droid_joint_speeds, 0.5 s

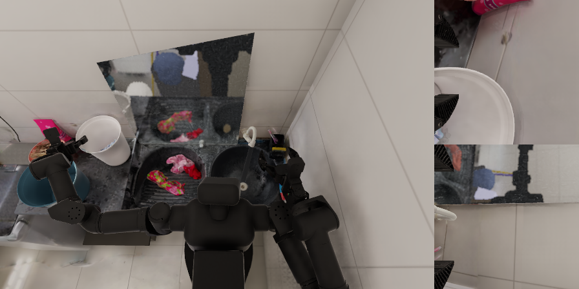R joints -92 -159 12 -159 -169 32 -9, 266 -229 470, 95 14 -27, 14 -99 0, 105. L joints 97 85 114 -64 76 49 -22, 446 780 240, 77 16 -61, 27 -96 9, 61. Camera -173 4 1275, 50 1 -87, 0 -100 0

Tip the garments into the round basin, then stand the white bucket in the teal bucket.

[0.00, 0.00, 0.00, 0.00, 0.00, 0.00, 0.00, 0.00, 0.01, 0.04, -0.01, 0.06, -0.05, -0.02, -0.08, 0.80]
